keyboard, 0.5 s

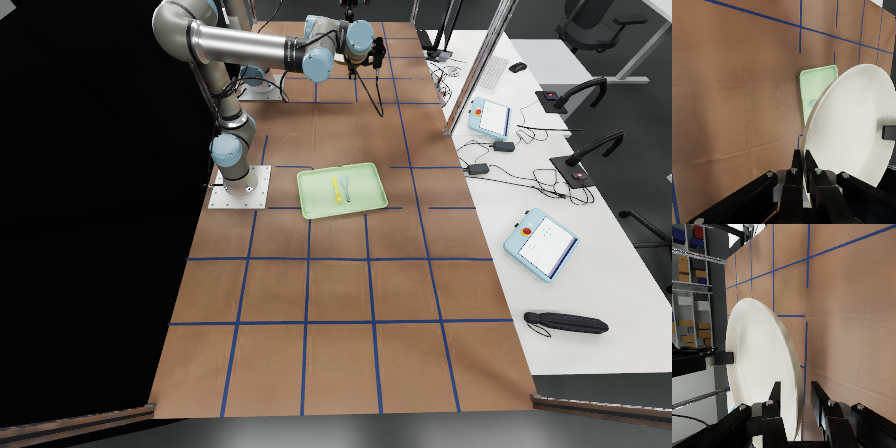R 65 584 1051, -3 66 75, 1 75 -66, 32. L 60 586 1231, 1 80 -60, 1 -60 -80, 4. Camera 988, 1 87 50, 100 -1 0

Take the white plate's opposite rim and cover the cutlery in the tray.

R> j2 x32 L> j2 x4
